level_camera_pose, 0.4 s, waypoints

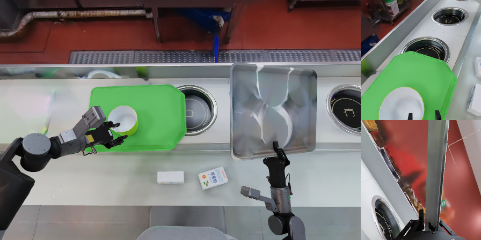R 297 718 215, -6 -32 94, 46 -85 -26, 6. L -221 705 260, 56 69 46, 52 14 -84, 43. Camera 949, -2 92 39, 100 2 0
R574679304494468594546415474006 L445676315556569546552514416043

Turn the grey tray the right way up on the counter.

R570694301499491600510401491000 L445676315556569546552514416042
